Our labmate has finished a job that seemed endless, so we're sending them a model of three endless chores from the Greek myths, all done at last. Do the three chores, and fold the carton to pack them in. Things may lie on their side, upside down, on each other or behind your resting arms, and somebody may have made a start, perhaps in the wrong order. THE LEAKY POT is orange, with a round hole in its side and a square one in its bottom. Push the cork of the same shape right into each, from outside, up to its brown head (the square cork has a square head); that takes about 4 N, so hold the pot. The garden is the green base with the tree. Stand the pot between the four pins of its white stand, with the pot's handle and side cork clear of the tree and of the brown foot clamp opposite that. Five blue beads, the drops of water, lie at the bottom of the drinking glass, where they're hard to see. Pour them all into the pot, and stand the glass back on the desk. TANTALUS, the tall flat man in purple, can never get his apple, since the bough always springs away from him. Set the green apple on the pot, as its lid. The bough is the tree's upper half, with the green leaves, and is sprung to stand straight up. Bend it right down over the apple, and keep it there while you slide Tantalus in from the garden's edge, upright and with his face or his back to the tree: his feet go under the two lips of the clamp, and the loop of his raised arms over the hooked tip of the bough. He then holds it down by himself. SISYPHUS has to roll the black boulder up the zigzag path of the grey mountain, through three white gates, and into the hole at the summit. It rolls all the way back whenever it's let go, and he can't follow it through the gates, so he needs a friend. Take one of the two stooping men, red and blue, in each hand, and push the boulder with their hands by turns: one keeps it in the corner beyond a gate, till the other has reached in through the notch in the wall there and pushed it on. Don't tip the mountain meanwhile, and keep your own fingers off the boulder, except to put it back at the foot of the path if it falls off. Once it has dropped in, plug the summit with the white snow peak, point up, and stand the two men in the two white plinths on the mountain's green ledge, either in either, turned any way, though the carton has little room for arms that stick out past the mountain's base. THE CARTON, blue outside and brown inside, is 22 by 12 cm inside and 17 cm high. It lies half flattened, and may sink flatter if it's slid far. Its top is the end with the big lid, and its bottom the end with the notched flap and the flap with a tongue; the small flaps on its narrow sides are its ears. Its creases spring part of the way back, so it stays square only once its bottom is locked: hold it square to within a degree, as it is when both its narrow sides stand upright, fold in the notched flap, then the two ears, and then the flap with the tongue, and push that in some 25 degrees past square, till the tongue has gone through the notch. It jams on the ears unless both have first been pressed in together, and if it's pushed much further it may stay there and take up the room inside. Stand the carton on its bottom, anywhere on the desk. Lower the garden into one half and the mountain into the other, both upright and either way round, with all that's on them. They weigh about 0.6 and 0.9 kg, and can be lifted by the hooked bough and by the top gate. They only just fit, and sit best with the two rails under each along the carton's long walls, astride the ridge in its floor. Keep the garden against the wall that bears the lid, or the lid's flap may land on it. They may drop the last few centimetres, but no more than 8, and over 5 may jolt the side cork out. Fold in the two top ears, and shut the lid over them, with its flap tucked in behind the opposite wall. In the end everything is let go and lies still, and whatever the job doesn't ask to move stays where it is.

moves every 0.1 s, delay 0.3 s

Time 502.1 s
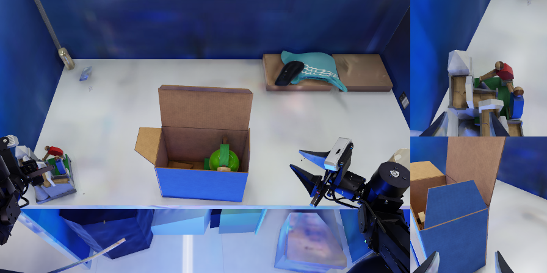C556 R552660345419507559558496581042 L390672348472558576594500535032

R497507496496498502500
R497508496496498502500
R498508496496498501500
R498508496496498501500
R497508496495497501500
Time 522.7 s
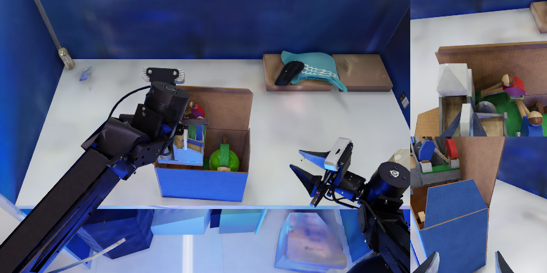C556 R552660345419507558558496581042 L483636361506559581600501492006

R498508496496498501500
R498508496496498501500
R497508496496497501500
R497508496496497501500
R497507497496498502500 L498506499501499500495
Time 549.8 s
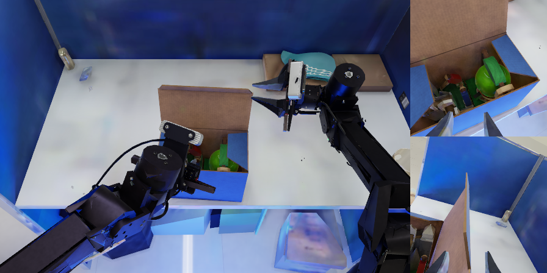C556 R527637375401499513512460591027 L493646336535556575591499458024

R494503503499500500473 L498505499
R497503502499500500473 L498505498
R499503502499500500487 L498505498
R499504501 L497505499
R499504501 L497505499
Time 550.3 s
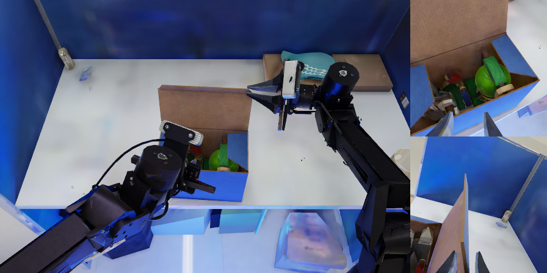C556 R524637376401499514513460591008 L493646336535556575591499458024

R499504501 L497505499
R499504501 L497505499
R499503501 L497505499
R499503501 L498505498
R499503501 L498505498
R499503501 L498504499
R500503502 L498504500
R500503502 L498504500
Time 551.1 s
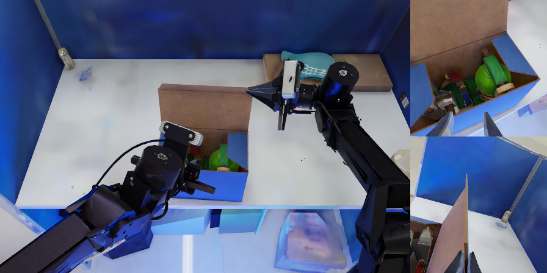C556 R524637376401499514513460591003 L493646336535557575591499458024

R500503501 L499503499
R500503501 L499504499
R500503501 L498504500
R500503501 L498503500
R500503501 L499503499
R500503501 L499504499
R500502501 L498503500
R500502501 L498503500
R500502501 L498503499
R500502501 L499503499
R500502500 L498504500
R500502500 L498503500
R500502500 L499503499
R500502500 L499503499
R500502500 L498503500
R500502500 L498503500
R500502500 L498503500
R500502500 L498503499
R500503497507500499498 L499503499
R500503494515500497498 L498503499
R500504492519501496498 L498503500
R499504492520500496498 L498504500
R499505492520500496498 L499503499
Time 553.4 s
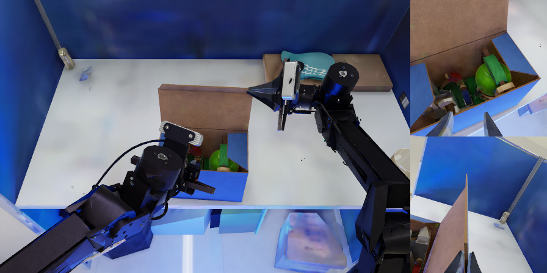C556 R524637376401499514513457590003 L493646336535557574591499458024

R500505492520500496498 L499503499
R500505492520500496498 L498504500
R499506492520500496498 L498504500
R499506492520500496498 L499503499
R499505492520500496498 L499503499
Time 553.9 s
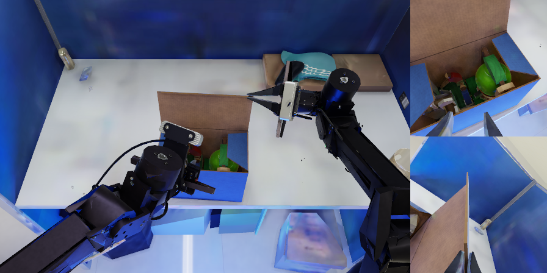C556 R524637372401499514510427568003 L493646336535557574591499458024

R500506492520500496498 L498503500
R500506492520500496498 L498504500
R499506492520501496498 L498503500
R499506491520501496498 L499503499
R499507492520501496498 L499503499
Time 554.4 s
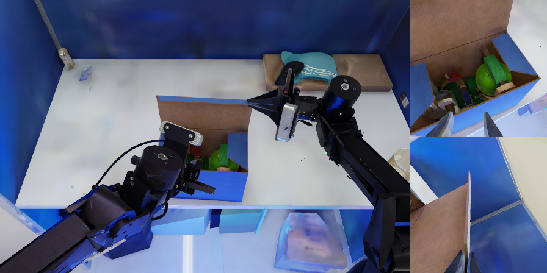C556 R524638368401499513506410543003 L493646336535557574591499458024

R500507493520501496498 L498503500
R500508493520501497498 L498504500
R499508492520501497498 L499503499
R499508492520501496498 L499503499
R499508492520501496498 L498503500
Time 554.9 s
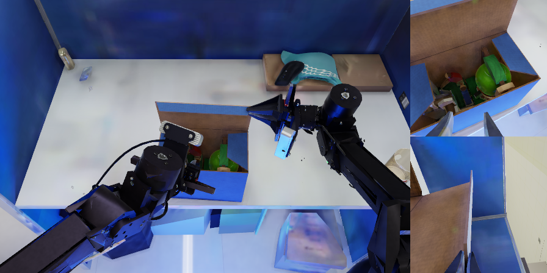C556 R523640363401500513502401510003 L493646336535557574591499458024

R499509493520502497498 L498504500
R500508493520502497498 L498504499
R500508493520502497498 L499503499
R500508494520502496498 L499503500
R500509494521502496498 L498503500
